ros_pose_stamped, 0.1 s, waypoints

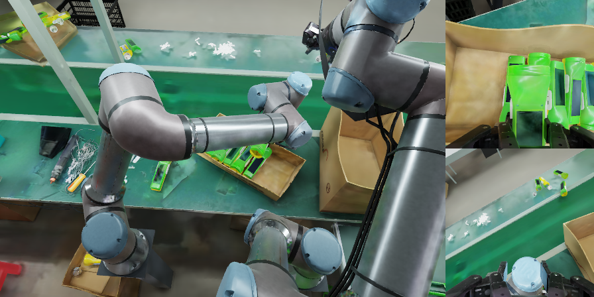R 397 -249 553, 65 1 -76, -38 -87 -33, 49. L 425 -170 137, -1 21 -98, 45 87 18, 40. Camera -176 -35 936, 57 3 -82, 7 -100 1
right_pose: {position: {x: 0.3974, y: -0.2487, z: 0.5525}, orientation: {x: -0.907, y: 0.243, z: -0.332, w: 0.092}}
right_gripper: {position: 0.0493}
left_pose: {position: {x: 0.4252, y: -0.1703, z: 0.1368}, orientation: {x: -0.232, y: -0.967, z: -0.101, w: 0.031}}
left_gripper: {position: 0.0398}

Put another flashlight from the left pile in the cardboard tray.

right_pose: {position: {x: 0.3976, y: -0.2488, z: 0.5532}, orientation: {x: -0.908, y: 0.241, z: -0.330, w: 0.091}}
right_gripper: {position: 0.0491}
left_pose: {position: {x: 0.3373, y: -0.2061, z: 0.1368}, orientation: {x: -0.258, y: -0.960, z: -0.113, w: 0.015}}
left_gripper: {position: 0.0000}
